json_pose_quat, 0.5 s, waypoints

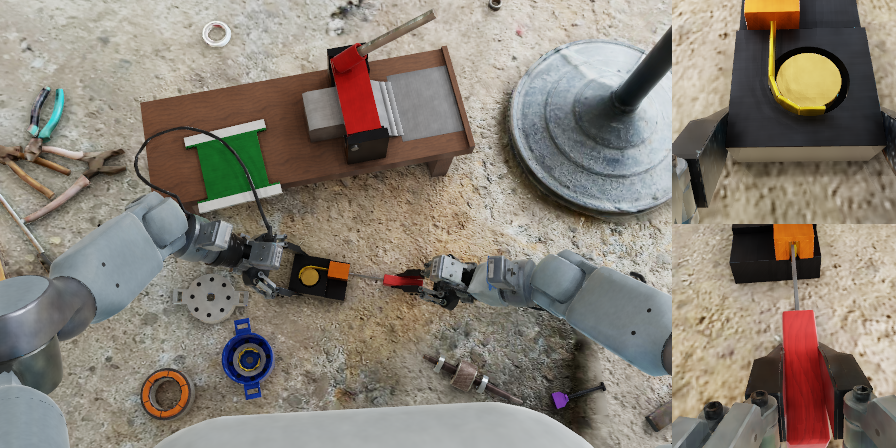R 349 -116 30, 18 80 -58, 98 -22 0, 18. L 374 53 16, -16 -74 -65, -97 22 -2, 70. Camera 104 7 1197, 29 -2 -96, -5 -100 0
{"right": {"position": [0.349, -0.116, 0.030], "rotation": [0.289, -0.694, -0.554, -0.358], "gripper": 0.018}, "left": {"position": [0.374, 0.053, 0.016], "rotation": [0.322, 0.564, -0.712, 0.266], "gripper": 0.070}}

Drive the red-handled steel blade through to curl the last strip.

{"right": {"position": [0.353, -0.099, 0.035], "rotation": [0.288, -0.692, -0.554, -0.361], "gripper": 0.000}, "left": {"position": [0.368, 0.061, 0.009], "rotation": [0.317, 0.570, -0.714, 0.255], "gripper": 0.029}}
